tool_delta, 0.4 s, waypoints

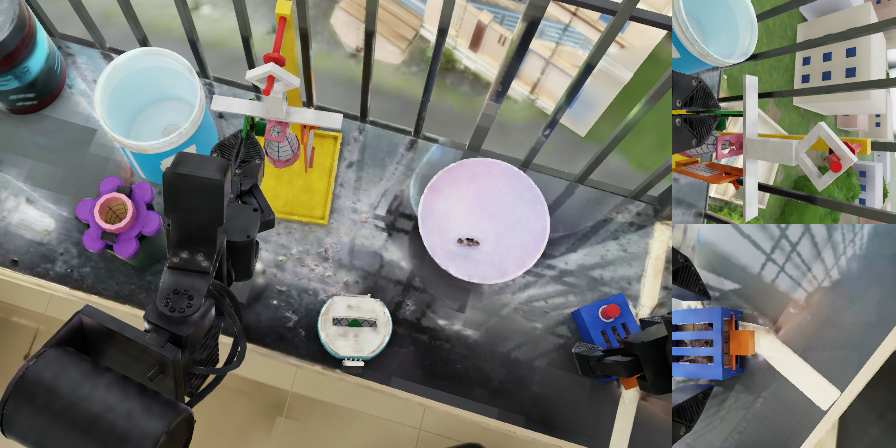R 324 878 123, -9 97 23, -94 0 -34, 76. L -96 720 301, 11 49 87, 99 4 -15, 3. Camera 891, 0 96 29, 100 0 0

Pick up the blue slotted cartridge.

R500500500500500500439 L500500500500500500515
